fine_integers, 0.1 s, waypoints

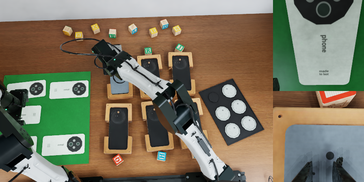R 480 93 44, 51 3 -86, 6 -100 0, 16. L 283 456 51, -1 -1 -100, 100 0 -1, 91. Camera 17 32 916, 36 -2 -93, -4 -100 0
48017,9329,4422,-30175,-913,-8231,1630,28325,45610,5142,22191,22209,-280,9109

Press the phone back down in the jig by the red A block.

47724,6620,10077,-29805,-711,-8781,2226,28314,45533,5104,22176,22288,-138,8996
